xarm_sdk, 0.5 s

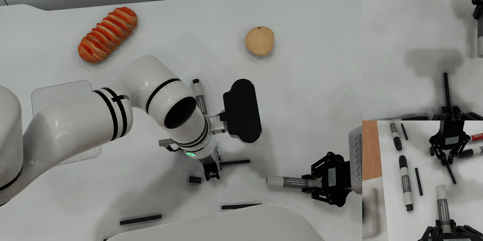R 234 -224 50, 10 49 -86, 98 -22 -1, 18. L 301 -69 12, -1 -26 -96, -100 2 1, 14. Camera 97 22 774, 36 -4 -93, -11 -99 0
right.set_servo_cartesian([234.4, -224.0, 49.9, -179.5, -30.2, 77.3])
right.set_gripper_position(253)
left.set_servo_cartesian([301.3, -68.7, 12.0, 179.5, -15.3, -91.0])
left.set_gripper_position(196)

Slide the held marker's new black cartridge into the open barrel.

right.set_servo_cartesian([234.4, -223.9, 50.0, -179.4, -30.2, 77.3])
right.set_gripper_position(0)
left.set_servo_cartesian([302.2, -67.8, 11.1, 179.7, -15.1, -91.0])
left.set_gripper_position(88)
